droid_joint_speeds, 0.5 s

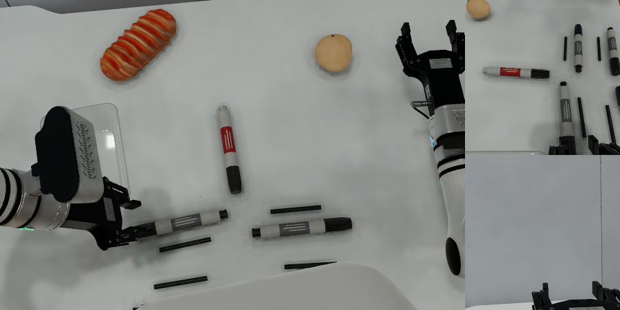R joints 35 118 -55 13 -12 -73 6, 512 -314 124, 100 -5 1, -5 -100 0, 62. L joints -25 -83 122 90 -82 -60 54, 293 133 85, 7 -49 -87, -99 -15 0, 33. Camera 97 22 774, 36 -4 -93, -11 -99 0

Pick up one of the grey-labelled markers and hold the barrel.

[0.00, 0.00, 0.00, 0.00, 0.00, 0.00, 0.00, 0.00, -0.05, -0.09, 0.03, -0.16, -0.03, 0.00, 0.16, 0.49]
